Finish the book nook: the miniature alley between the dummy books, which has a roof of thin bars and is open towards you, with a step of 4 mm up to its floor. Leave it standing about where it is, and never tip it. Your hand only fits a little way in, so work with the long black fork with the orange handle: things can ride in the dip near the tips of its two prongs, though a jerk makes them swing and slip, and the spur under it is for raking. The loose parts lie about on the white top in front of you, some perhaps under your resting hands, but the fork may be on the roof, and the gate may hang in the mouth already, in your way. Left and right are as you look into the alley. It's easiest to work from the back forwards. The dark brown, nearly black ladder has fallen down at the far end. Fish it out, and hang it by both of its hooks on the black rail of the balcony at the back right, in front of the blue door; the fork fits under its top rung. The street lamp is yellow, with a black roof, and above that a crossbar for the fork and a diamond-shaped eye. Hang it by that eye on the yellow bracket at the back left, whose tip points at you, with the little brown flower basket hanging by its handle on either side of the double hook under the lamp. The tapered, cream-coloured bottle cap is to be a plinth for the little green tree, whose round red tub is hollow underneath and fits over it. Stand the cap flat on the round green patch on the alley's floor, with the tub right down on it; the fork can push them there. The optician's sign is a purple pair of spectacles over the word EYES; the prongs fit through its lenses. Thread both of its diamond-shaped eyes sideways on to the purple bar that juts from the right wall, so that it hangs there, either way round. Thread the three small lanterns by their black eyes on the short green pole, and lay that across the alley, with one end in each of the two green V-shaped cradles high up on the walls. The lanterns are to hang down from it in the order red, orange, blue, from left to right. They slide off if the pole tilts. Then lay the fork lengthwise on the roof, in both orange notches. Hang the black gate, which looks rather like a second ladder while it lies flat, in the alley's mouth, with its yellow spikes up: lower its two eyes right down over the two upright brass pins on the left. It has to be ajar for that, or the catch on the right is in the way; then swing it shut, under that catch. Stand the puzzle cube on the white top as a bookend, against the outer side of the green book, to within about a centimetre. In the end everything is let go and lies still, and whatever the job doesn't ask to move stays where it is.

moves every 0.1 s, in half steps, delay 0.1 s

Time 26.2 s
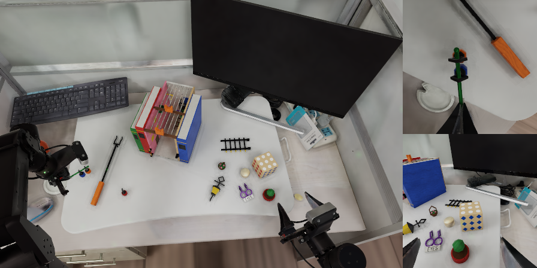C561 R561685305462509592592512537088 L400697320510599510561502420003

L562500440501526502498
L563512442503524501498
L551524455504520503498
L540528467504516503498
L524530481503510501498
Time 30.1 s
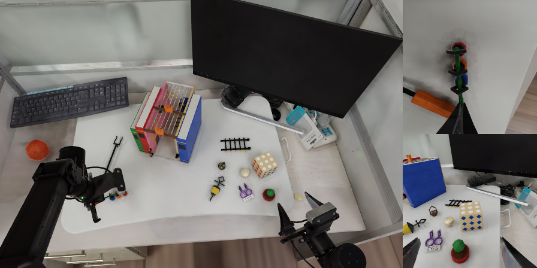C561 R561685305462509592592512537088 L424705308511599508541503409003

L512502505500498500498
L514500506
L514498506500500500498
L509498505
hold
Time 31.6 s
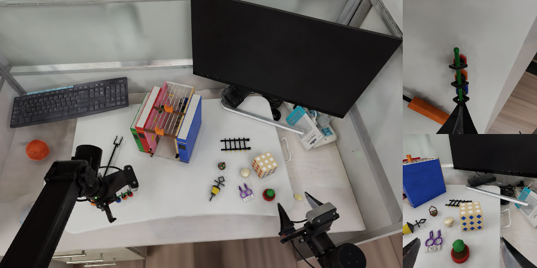C561 R561685305462509592592512537088 L439700305509599508555502417003

L618500509502452499498
L619502515502452499498
L622502525502456499498
L622500531502458499498
L620500539502462499498
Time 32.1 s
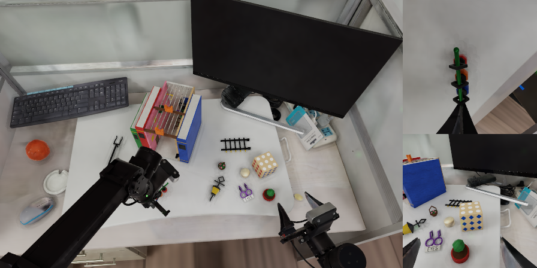C561 R561685305462509592592512537088 L466700308506599511576502435003

L617500543503464501498
L597500543501472502498
L580500541499478503498
L551500535499488503498
L533500531502498504498
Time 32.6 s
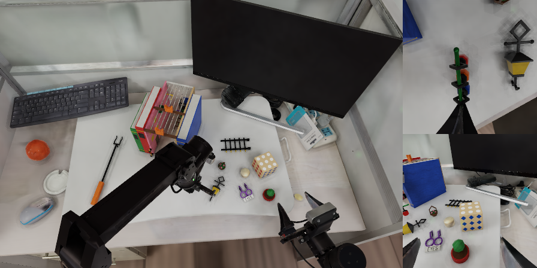C561 R561685305462509592592512537088 L492701319504599513587502452003

L512498516
L501496506
L498496501
hold
hold
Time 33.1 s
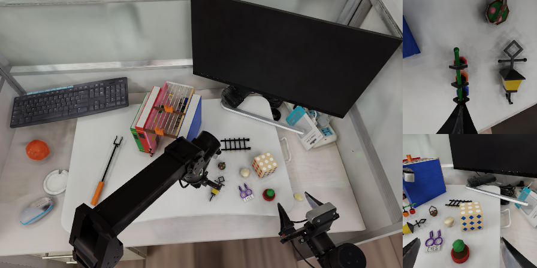C561 R561685305462509592592512537088 L495701322503599513588503452003

hold
hold
hold
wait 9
L501508502501500497498
L502516504
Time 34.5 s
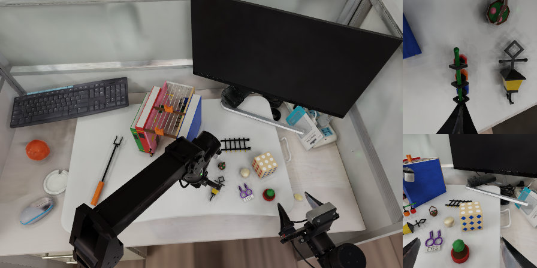C561 R561685305462509592592512537088 L495701322503599513588504452003

L502520504
L503518505
L501518502
L500518500
L500512500
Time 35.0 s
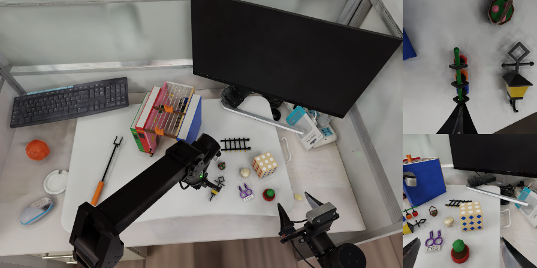C561 R561685305462509592592512537088 L495705322503599514587504452003

L501506502
L501504502499498498522
L500504500499498498522
L500504500500498500515
hold
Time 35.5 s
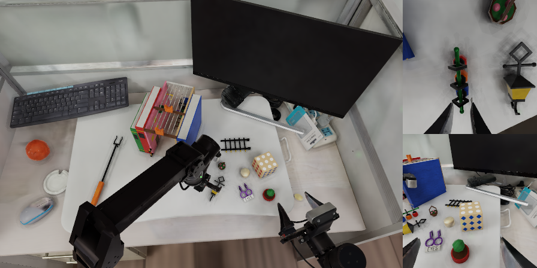C561 R561685305462509592592512537088 L495706322503599514587504452023

hold
hold
hold
L498482496
L495460494498500501500
L475446481505498497500
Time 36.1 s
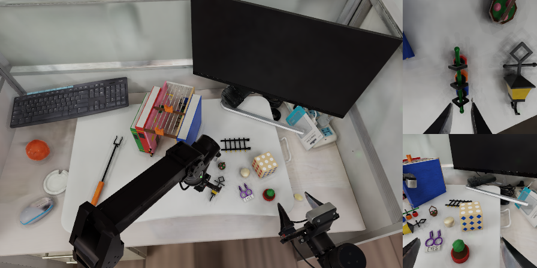C561 R561685305462509592592512537088 L495704322503599514588504452023

L455442468514496493500
L432460467526494489515
L418482474534492488515
L400494478540492487508
L390494481546492484500
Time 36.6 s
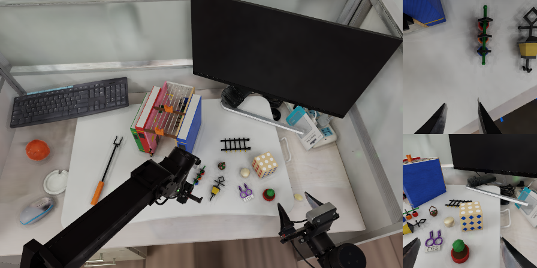C561 R561685305462509592592512537088 L477697312509595531591505458037

L378492484552492483500
L370492486554494482500
L373490491554496482500
L381490494552498483500
L394490499548498485500
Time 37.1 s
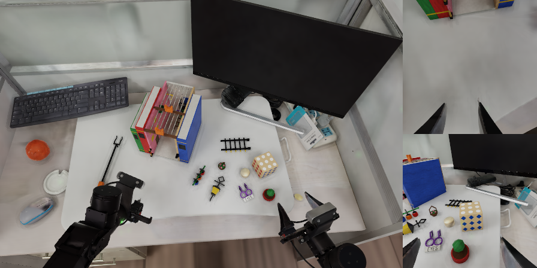C561 R561685305462509592592512537088 L447698306515577562595506470037

L407490501545500487500
L409482514547498486500
L408476525549498487500
L429484528538496490500
L450498525522494491500
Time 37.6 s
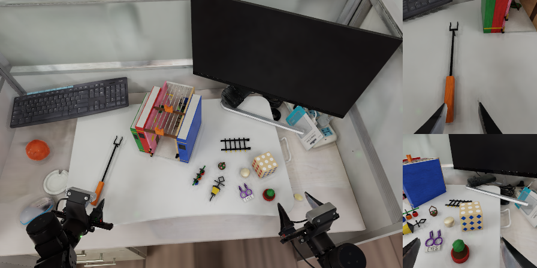C561 R561685305462509592592512537088 L420699308515549586598500482037

L478498518511498495500
L492492511508500498500
L503490505504504500500
L502492504
L504494503
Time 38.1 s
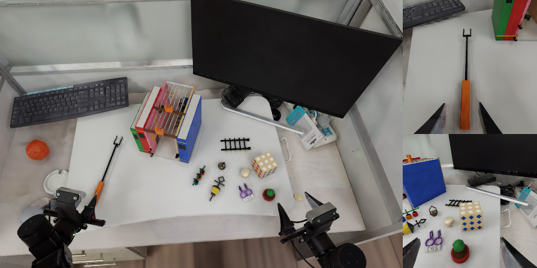C561 R561685305462509592592512537088 L417699310515546588599499484037

L504494503
L504496503
L501496502
L501496502
hold
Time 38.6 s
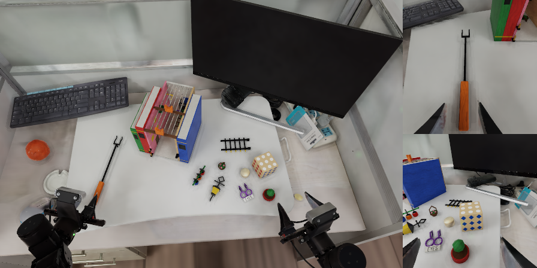C561 R561685305462509592592512537088 L418699310516545588599498483037

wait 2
L499510507503500501500
L498522514505498502500
L498536519505496502500
L496540524506494504500
L500544518501496502500
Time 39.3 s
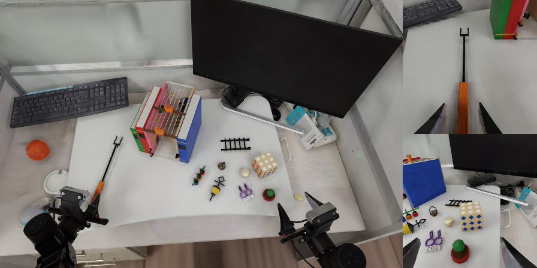C561 R561685305462509592592512537088 L418705313516543589598500482037

L503546510497498499500
L501530502
L497512499
L496502500500496500463
L497504499498496501463
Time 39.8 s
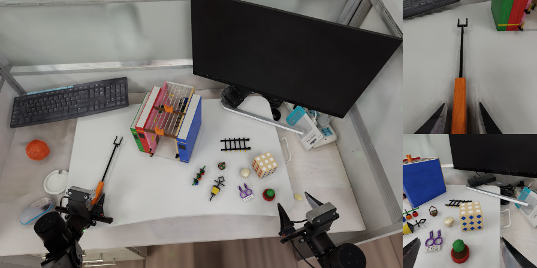C561 R561685305462509592592512537088 L419710315516544588598500482023

L498506496497496499477
L498506496497498499487
L498506496497498499487
L498504496497498499487
L499490494496498497490
L501476493494498496490
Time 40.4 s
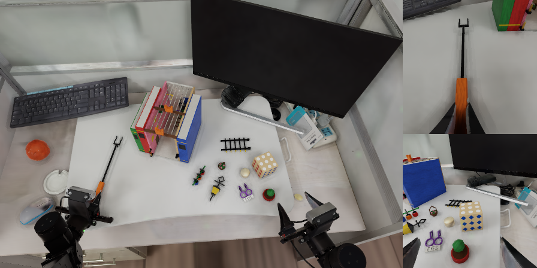C561 R561685305462509592592512537088 L419710314516544588599500483014

L509458482492500497490
L516444470493502499490
L534462443490504498490
L546482426488506499490
L559498420484504499490
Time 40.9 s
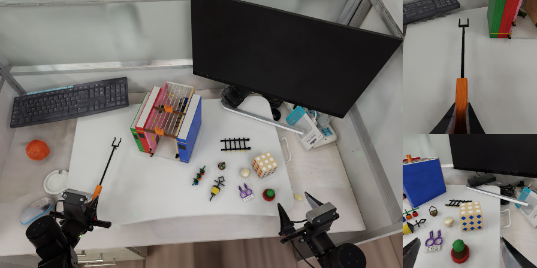C561 R561685305462509592592512537088 L422700307515548587599499484014

L566502421483502497490
L564500435483498497490
L560496450485494496490
L552488470491494500490
L542482486497494499490
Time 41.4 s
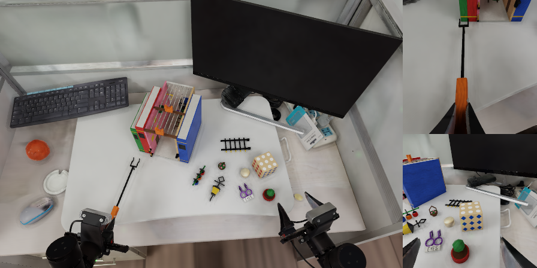C561 R561685305462509592592512537088 L438699292517556581598498481014

L540480496499494498490
L545476500
L557478521499498498490
L567476541501498497490
L564476575507504496490
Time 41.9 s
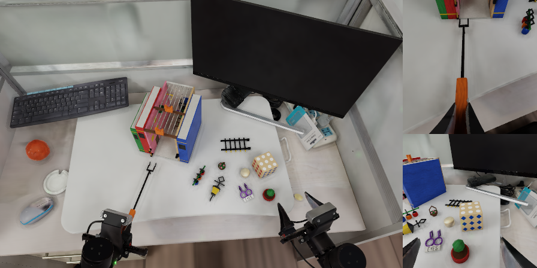C561 R561685305462509592592512537088 L452698292517562577598499479014

L554478600514506497490
L534488586510504497490
L523494560505504497490
L511492532
L508488516
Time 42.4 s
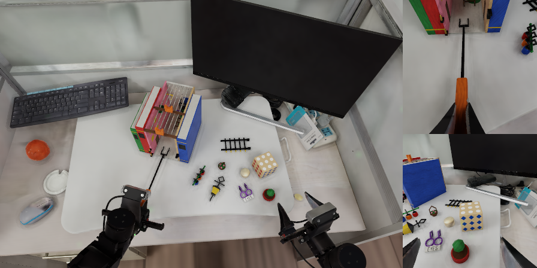C561 R561685305462509592592512537088 L458700306517562576598499478014

L507484510506502499490
L506484508
L506484508
L506486508
L505486506
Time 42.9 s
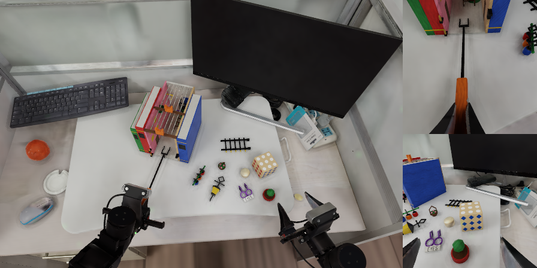C561 R561685305462509592592512537088 L458700307517562576598500478014

L505486506
L505488506
L504490507
L498506496
L496512493
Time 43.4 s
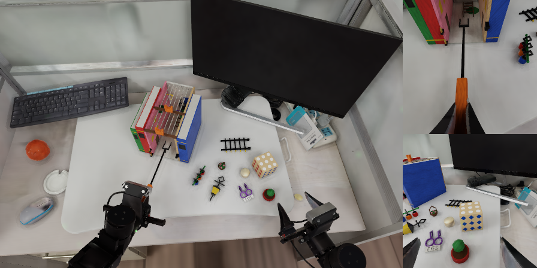C561 R561685305462509592592512537088 L460696308519559579597499477013

L496510493
L497508495
L498506496
L499504498
hold
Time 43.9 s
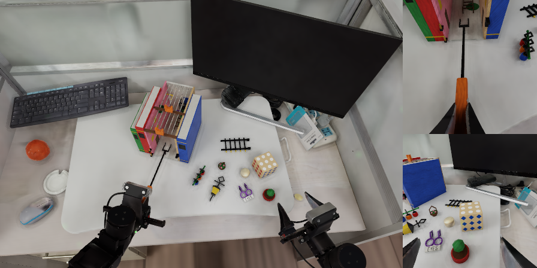C561 R561685305462509592592512537088 L459698308518560578597500477013

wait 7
L507496519
L515494539
L525484573
L531478594507500496490
L534480601505502497490
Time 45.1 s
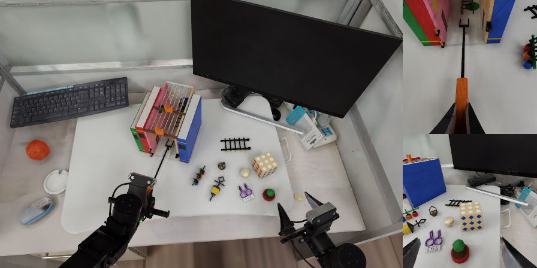C561 R561685305462509592592512537088 L462698316517563576597500478013

L534482601
L530486592
L528490584
L518502554
L509512527
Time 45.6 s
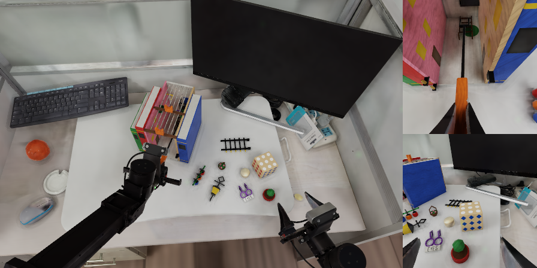C561 R561685305462509592592512537088 L470698338518562576597499477014

L499514503
L496510491503498501490
L489506470
L484506450
L482506440
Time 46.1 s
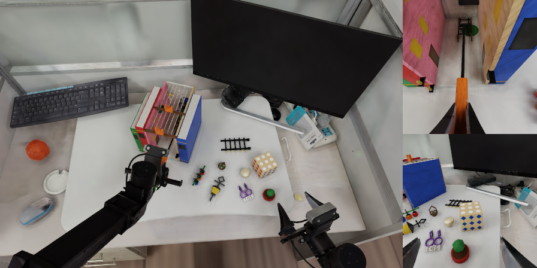C561 R561685305462509592592512537088 L469700335519561577597500477014

L481506438
L480502441
L481502443
L481502443498498501490
L480504441
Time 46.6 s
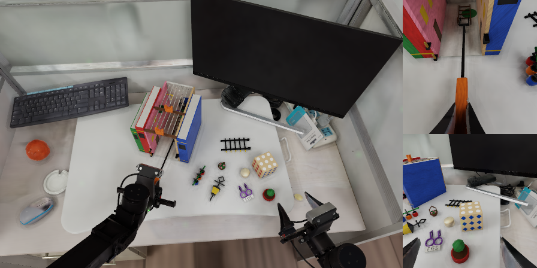C561 R561685305462509592592512537088 L465701320519561577597500477014

L480504441
L480504441
L482508444
L481512449
R493480508500500496500 L481512453
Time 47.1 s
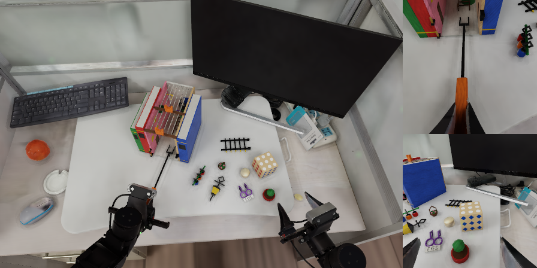C561 R561685305462509592592512537088 L461701305519560577597499476014

R487458515502502490500 L481514453496496502490
R467424528506500475500 L482510455
R450408538506498462500 L480512454496496502490
R432414543504492449491 L481512452495496503490
R425426542504488440491 L481512449495494503490
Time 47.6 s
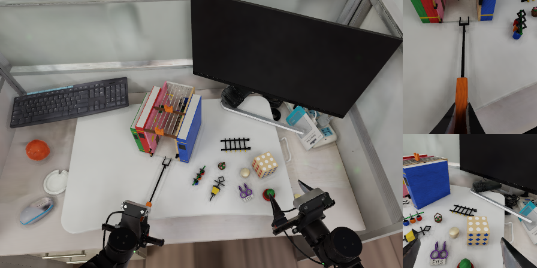C561 R550670311459518589590492543084 L459702295519560577597498477014

R423448534501482435492 L486512449496494502490
R425462528499480436500 L487512451496492502490
R431476523500478437495 L501508457498492501490
R435480521501476439500 L511506463498490501490
R438486519504474440495 L522506467497492499490
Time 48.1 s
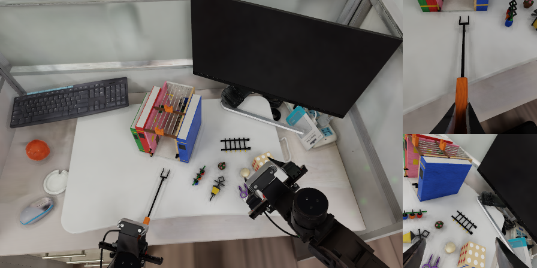C561 R531660318456539581567453558074 L460703284519560578598498479014

R438490519505472442500 L526504472
R441496516505470442495 L529504477498498501490
R443498515505468442500 L532504480
R446504513506466444486 L526496485499500503490
R448506512506466444488 L519488488500502504490
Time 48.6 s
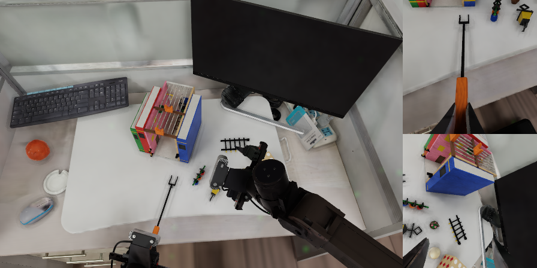C561 R516658322457554573529432567066 L467703279518561577598498479014

R451510509507464445493 L503468496501502506490
R451512509507464445500 L488452504502500508490
R453514508507462447500 L481428498504504507490
R454516507507460447500 L479414490504510509490
R458520505507460447500 L500418487511534508490
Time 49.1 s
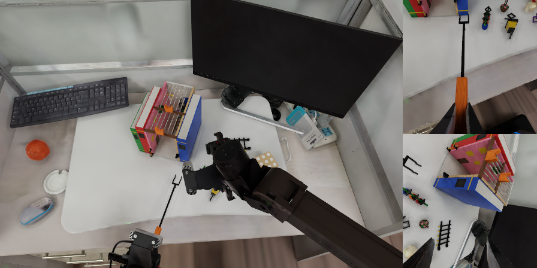C561 R503661325461567563480427565057 L469692277521562576597498475014

R458522505508458449500 L519430488515554508490
R460526504508458449500 L536436491516562505490
R460528504508456449500 L545434496517562498490
R461532502508456449500 L547436501516558497490
R462534501507456452500 L550438502515558495490
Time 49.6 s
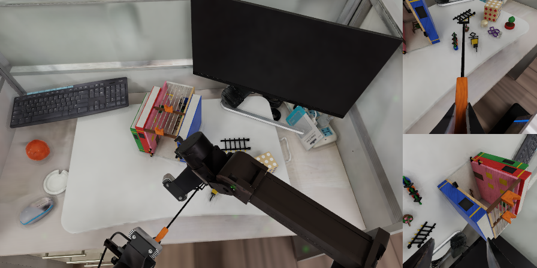C561 R490667328469578554431442544057 L475676275552555566578502437014

R467538501507454452500 L535454507507536492490
R467540501507454452500 L520468513500516491490
R468546498510454453500 L510482511499504494490
R469552495508452454500 L506488504
R471558496508452454500 L504490500
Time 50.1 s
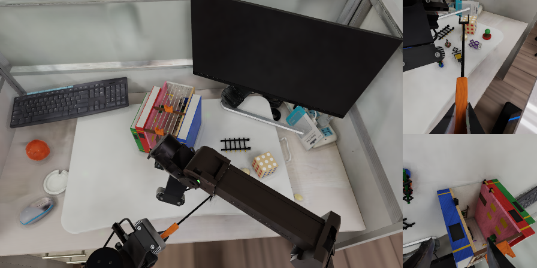C561 R481677328477584549407466515057 L479671277563552558568500427014

R473566495508452454500 L504490503
R476580492510454457500 L502492504
R477590489510456462500 L504492503
R489578487507472474500 L503492501
R503564487502488486500 L501494502
